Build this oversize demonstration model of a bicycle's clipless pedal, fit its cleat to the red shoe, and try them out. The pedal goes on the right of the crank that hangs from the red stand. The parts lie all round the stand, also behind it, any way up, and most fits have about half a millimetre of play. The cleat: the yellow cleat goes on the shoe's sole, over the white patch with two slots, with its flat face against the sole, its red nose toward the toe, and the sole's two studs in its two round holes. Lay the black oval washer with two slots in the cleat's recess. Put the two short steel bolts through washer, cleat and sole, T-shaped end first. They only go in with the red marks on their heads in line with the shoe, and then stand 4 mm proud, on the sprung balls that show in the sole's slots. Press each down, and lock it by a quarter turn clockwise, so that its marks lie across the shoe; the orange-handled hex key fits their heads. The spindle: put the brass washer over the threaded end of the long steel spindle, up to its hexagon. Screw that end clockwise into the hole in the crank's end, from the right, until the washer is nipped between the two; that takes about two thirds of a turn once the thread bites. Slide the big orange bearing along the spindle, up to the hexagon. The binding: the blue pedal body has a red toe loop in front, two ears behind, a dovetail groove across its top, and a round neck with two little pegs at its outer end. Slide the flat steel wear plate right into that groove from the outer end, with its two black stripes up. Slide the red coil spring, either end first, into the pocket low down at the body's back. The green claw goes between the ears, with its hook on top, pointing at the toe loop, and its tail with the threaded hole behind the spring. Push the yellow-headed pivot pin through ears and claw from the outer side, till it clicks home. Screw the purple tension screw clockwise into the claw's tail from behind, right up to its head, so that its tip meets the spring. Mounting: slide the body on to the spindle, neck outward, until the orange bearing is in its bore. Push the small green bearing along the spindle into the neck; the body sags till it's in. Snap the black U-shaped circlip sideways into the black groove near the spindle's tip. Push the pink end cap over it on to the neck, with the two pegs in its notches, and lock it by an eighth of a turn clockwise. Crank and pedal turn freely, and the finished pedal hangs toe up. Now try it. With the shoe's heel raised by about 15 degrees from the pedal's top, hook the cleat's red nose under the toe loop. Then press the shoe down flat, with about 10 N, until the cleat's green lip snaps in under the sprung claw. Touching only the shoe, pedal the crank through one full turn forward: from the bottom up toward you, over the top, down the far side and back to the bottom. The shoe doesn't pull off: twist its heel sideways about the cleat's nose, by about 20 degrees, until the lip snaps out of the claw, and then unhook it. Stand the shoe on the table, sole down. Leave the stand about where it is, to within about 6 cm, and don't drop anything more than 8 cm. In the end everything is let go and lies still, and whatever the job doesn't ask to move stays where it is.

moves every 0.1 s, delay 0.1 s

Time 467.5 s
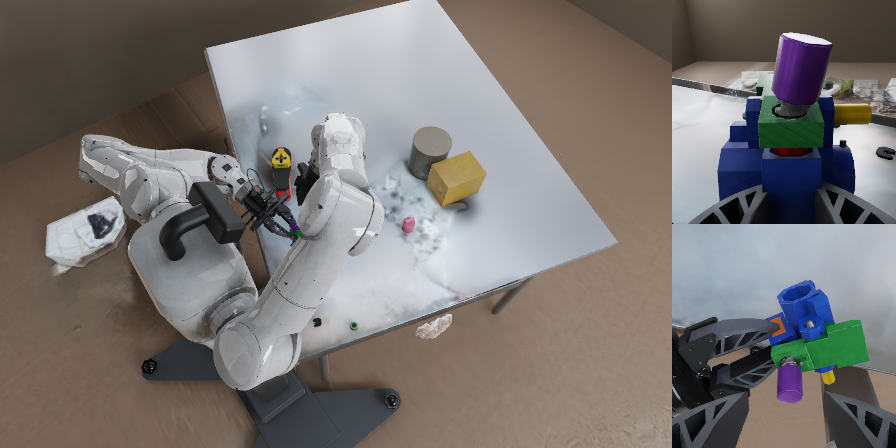C560 R474744401469594488554507416041e498649339 L468773399576525440438504422025e348720424

R498504495504499496500
R498505497505500496500
R497505495505499496500
R497504496504499496500
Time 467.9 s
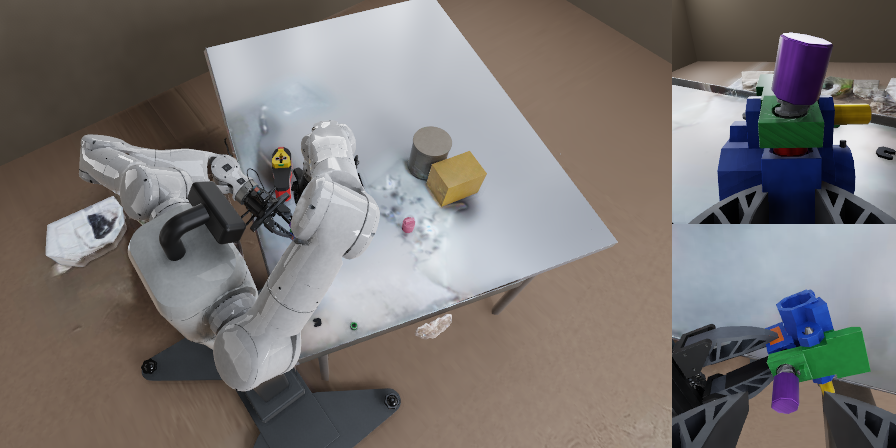C560 R473746400475597495555510417041e495645336 L468773399576525440438504422025e348720424

R497504496504500496500
R498503497503500496500
R498503497502499497500
R498503498503499497500
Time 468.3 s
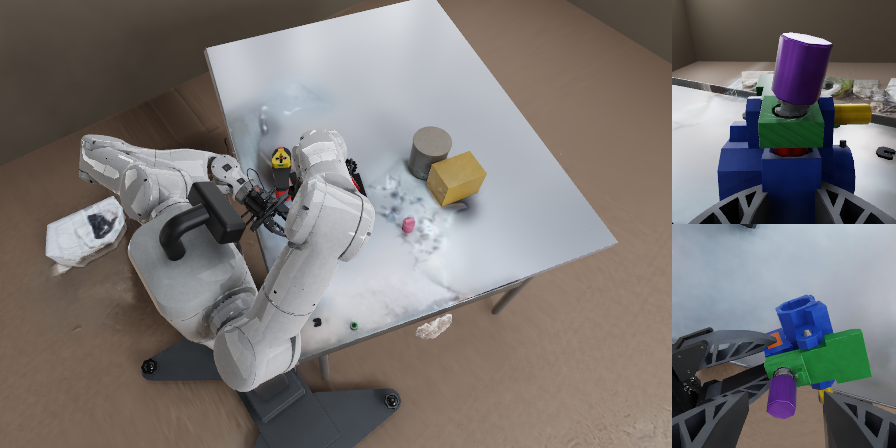C560 R472748399480598500556512418041e493642333 L468773399576525440438504422025e348720424

R498503497503499497500
R499502497503500498500
R499502498502500498500
R499502498502499498500e492495498
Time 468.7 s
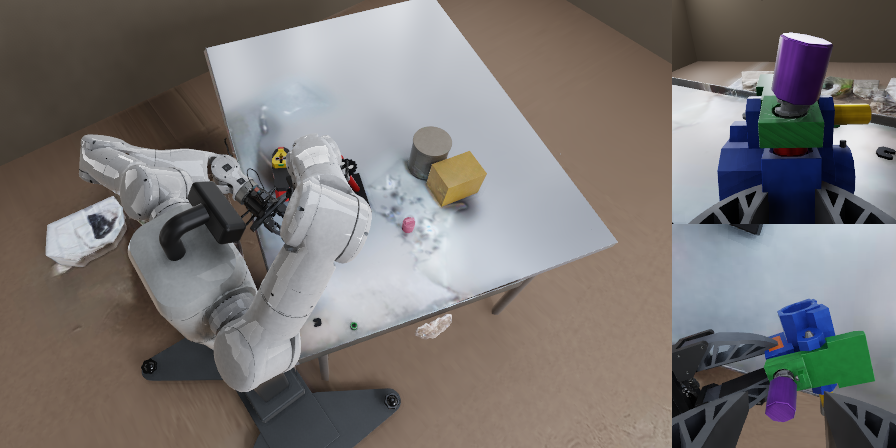C560 R471749398483599504557513419041e492640332 L468773399576525440438504422025e348720424

R499503499503499497500
R500504497502500497500
R499503497501500498500
R499502498502500498500
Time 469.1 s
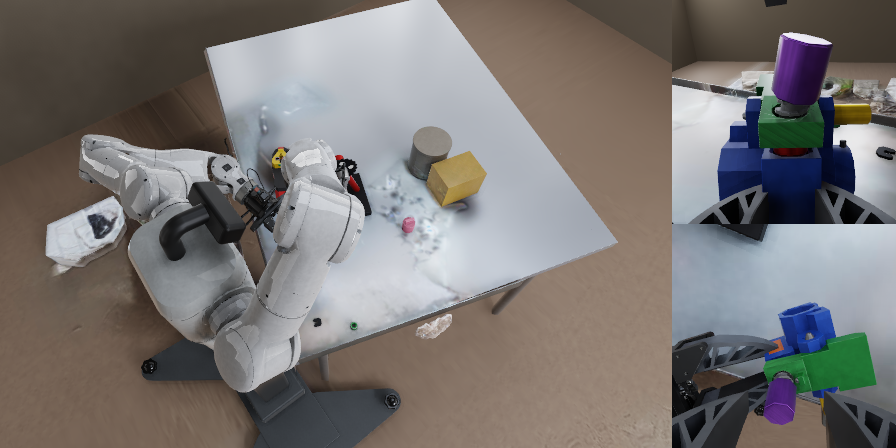C560 R471750397486599508557514419041e490638331 L468773399576525440438504422025e348720424

R499503498503499497500
R498503497502499497500
R498502498502500498500
hold
